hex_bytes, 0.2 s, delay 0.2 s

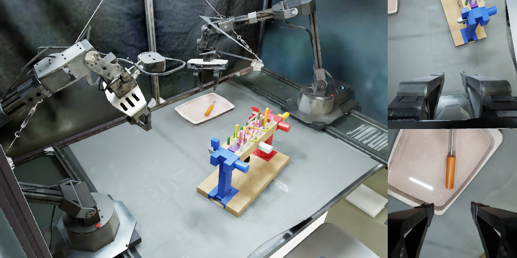R 54 641 1113, 5 98 -18, 95 -10 -31, 44. L -116 451 621, 38 89 25, 54 1 -84, 23. Camera 755, 0 60 80, 100 0 0

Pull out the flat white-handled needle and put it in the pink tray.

6C98407807F185E7084BD800800800800800800A21
